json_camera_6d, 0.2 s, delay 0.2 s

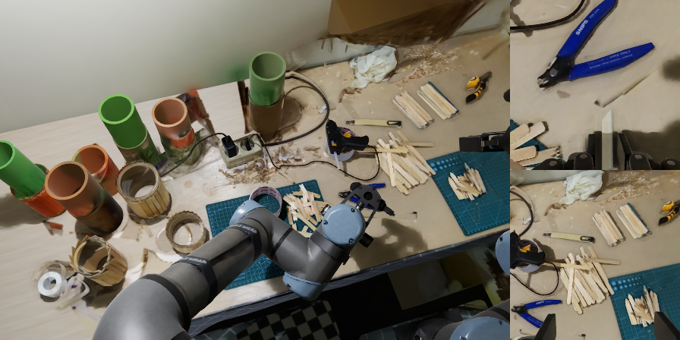R 448 -57 804, -4 -6 100, 100 -9 3, 87. L 234 141 1034, 24 14 96, 76 59 -27, 23. Camera 1010, 0 -43 -90
{"right": {"position": [0.448, -0.057, 0.804], "rotation": [-0.085, -0.994, -0.063, 0.996, -0.087, 0.034], "gripper": 0.087}, "left": {"position": [0.234, 0.141, 1.034], "rotation": [0.604, -0.796, -0.035, 0.760, 0.589, -0.274], "gripper": 0.023}}

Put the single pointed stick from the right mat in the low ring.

{"right": {"position": [0.448, -0.057, 0.804], "rotation": [-0.084, -0.994, -0.064, 0.996, -0.087, 0.034], "gripper": 0.088}, "left": {"position": [0.234, 0.140, 1.035], "rotation": [0.604, -0.796, -0.035, 0.761, 0.589, -0.274], "gripper": 0.000}}
